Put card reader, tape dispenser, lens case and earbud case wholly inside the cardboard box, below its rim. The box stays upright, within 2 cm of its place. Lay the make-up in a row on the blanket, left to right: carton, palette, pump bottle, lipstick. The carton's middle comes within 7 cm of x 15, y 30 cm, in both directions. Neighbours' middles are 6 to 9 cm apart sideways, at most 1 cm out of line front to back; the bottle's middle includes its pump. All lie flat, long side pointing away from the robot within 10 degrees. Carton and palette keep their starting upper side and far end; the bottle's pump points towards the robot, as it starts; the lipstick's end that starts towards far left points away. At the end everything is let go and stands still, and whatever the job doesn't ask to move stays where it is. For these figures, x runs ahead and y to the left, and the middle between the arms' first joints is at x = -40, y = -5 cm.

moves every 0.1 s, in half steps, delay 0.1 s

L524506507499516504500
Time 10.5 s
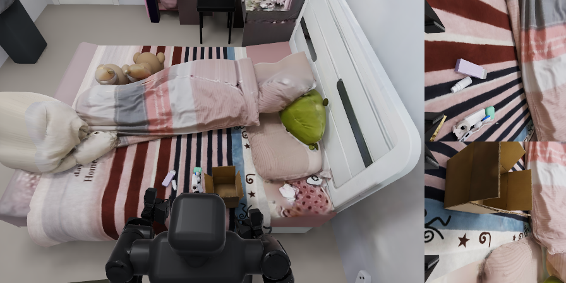C557 R545808351484555582598502518105e572747226 L432810375510556582599503486105e421769247

L548510512499530509500
L558514515499538512473
L561514514499538512473e424498551
L560514516499538512479e428496559
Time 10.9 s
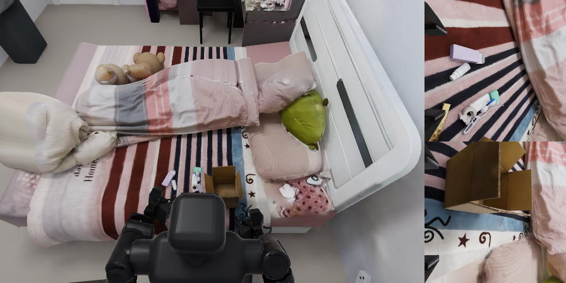C557 R545808351484555582598502518105e572747226 L441812377523558578593509465092e413770253

L560514516499540512494
L560514513499538512500
L558514515499538512500
L563514515499540512500
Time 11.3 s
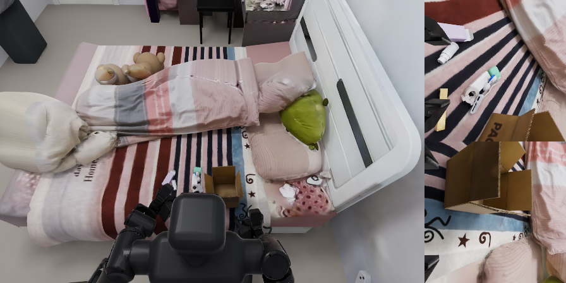C557 R545808351484555582598502518105e572747226 L453815380539561569579516441078e401769265

L560514516499538512500
L563514515499538512500
L560514516500534510500
L542512513500522507500
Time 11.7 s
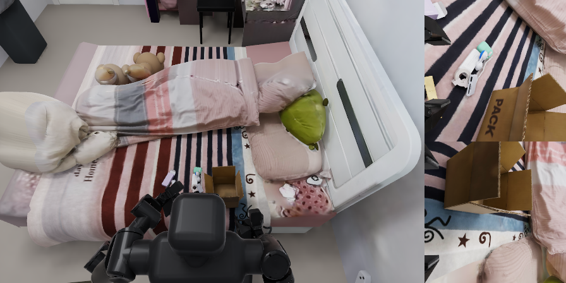C557 R545808351484555582598502518105e572747226 L465817383551565556559522422078e396769279

L533514509499516504500
L529514508499514504500
L526514509499510504500
L521510508500508503500
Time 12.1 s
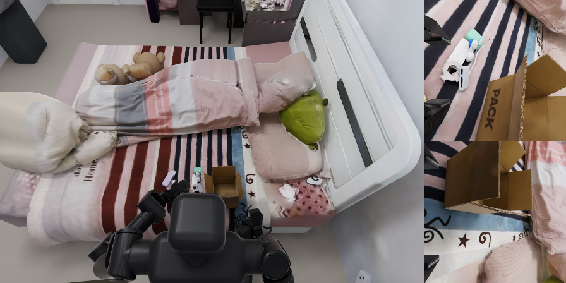C557 R545808351484555582598502518105e572747226 L472820385555567550548523416078e397769287

L518510506499508502500
L515508506499506502500
L515506506500506500500
L515506503500506500500
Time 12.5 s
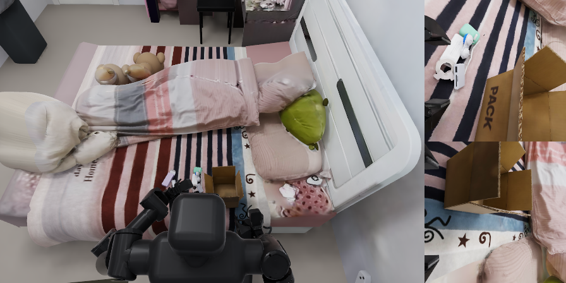C557 R545808351484555582598502518105e572747226 L475822386556568547544524413078e398769291

L512508504500504503500
L512506504
L507502500
hold
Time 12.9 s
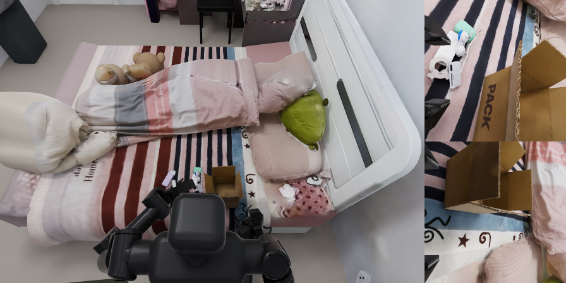C557 R545808351484555582598502518105e572747226 L477823387556568546542525413078e400770293

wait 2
L516522509500504500500
L530542519502508501500
L530550519
L526546519
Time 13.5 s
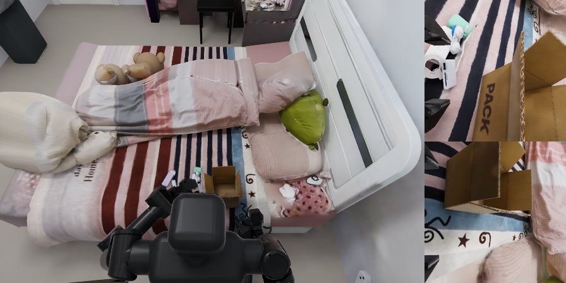C557 R545808351484555582598502518105e572747226 L481828390558568545539525411078e403771296

L518534516
L513526512
L509518511
L510514507
